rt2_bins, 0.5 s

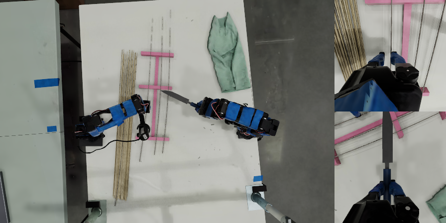R 87 -112 110, 10 26 -96, 89 -45 -3, 15. L 87 104 45, 1 -2 -100, -9 -100 2, 18. Camera 27 24 809, 6 -1 -100, -2 -100 1

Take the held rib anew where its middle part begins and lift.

0 128 128 128 128 128 128 255 127 123 111 128 128 128 213
